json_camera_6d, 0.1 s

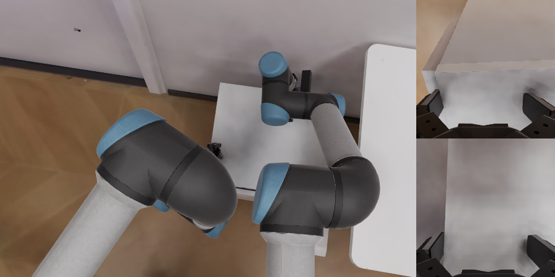R 290 -116 1325, 40 31 86, -16 95 -26, 85. L 33 104 1276, 35 22 91, 16 -97 18, 85. Camera 989, 0 -23 -97
{"right": {"position": [0.290, -0.116, 1.325], "rotation": [0.903, 0.030, -0.428, -0.157, 0.951, -0.265], "gripper": 0.085}, "left": {"position": [0.033, 0.104, 1.276], "rotation": [-0.924, -0.082, 0.373, 0.158, -0.971, 0.177], "gripper": 0.085}}

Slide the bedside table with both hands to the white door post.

{"right": {"position": [0.288, -0.112, 1.326], "rotation": [0.905, 0.031, -0.424, -0.161, 0.948, -0.273], "gripper": 0.085}, "left": {"position": [0.032, 0.104, 1.275], "rotation": [-0.924, -0.084, 0.373, 0.159, -0.971, 0.176], "gripper": 0.085}}
